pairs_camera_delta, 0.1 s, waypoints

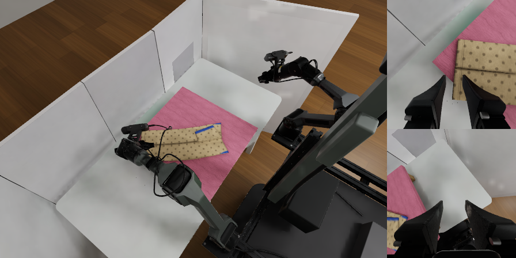R 344 -241 1152, -32 7 94, 91 -25 33, 43. L -252 84 1080, -5 9 99, 99 -14 6, 36. Camera 1116, 0 -51 -86

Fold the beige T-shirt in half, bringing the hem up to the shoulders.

R: position x=+1 y=-3 z=-9 rotation rx=+1.3 ry=-0.8 rz=+0.6 grip=+1 | L: position x=+0 y=-7 z=+0 rotation rx=+0.8 ry=+0.0 rz=+0.5 grip=-1
